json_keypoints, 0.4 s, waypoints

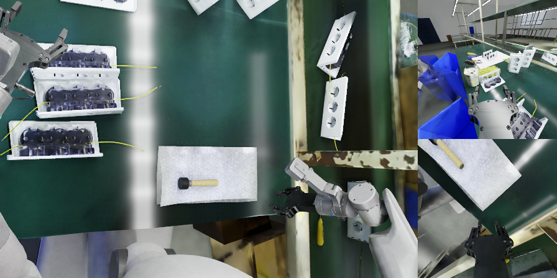R 213 -337 53, -10 24 -97, 81 -54 -22, 40. L 465 311 223, 93 -29 -23, -30 -96 0, 70. Camera 257 251 851, 10 -40 -91, 14 -90 41
{"right": {"points": [225.4, -365.4, 168.6, 188.7, -320.7, 59.3, 237.1, -353.3, 46.1]}, "left": {"points": [353.5, 345.2, 251.5, 451.6, 267.6, 223.3, 478.3, 353.9, 223.3]}}

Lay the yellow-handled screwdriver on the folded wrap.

{"right": {"points": [193.7, -415.3, 173.4, 164.5, -372.7, 61.1, 205.0, -413.8, 50.4]}}
